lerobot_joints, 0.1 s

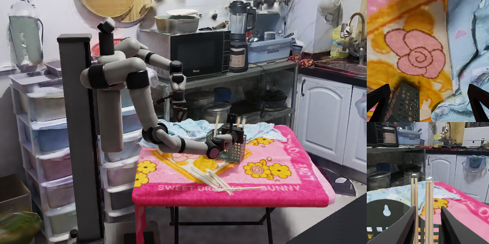R joints -10 8 -25 -68 17 -25 -35, 575 41 169, 58 80 11, 81 -59 1, 29. L joints -27 79 -37 -137 -37 -44 -76, 303 180 189, -1 1 -100, -1 100 1, 89. Camera 37 -1744 871, 14 93 -34, 99 -15 0
{"right_j1.pos": -10.2, "right_j2.pos": 7.8, "right_j3.pos": -24.8, "right_j4.pos": -67.8, "right_j5.pos": 16.6, "right_j6.pos": -24.8, "right_j7.pos": -34.8, "right_grip.pos": 32, "left_j1.pos": -26.7, "left_j2.pos": 78.8, "left_j3.pos": -37.0, "left_j4.pos": -136.8, "left_j5.pos": -36.7, "left_j6.pos": -44.4, "left_j7.pos": -75.6, "left_grip.pos": 99}

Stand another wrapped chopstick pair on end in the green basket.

{"right_j1.pos": -10.1, "right_j2.pos": 8.2, "right_j3.pos": -24.8, "right_j4.pos": -68.1, "right_j5.pos": 16.8, "right_j6.pos": -24.7, "right_j7.pos": -34.8, "right_grip.pos": 33, "left_j1.pos": -26.7, "left_j2.pos": 78.8, "left_j3.pos": -37.0, "left_j4.pos": -136.8, "left_j5.pos": -36.7, "left_j6.pos": -44.4, "left_j7.pos": -75.6, "left_grip.pos": 99}
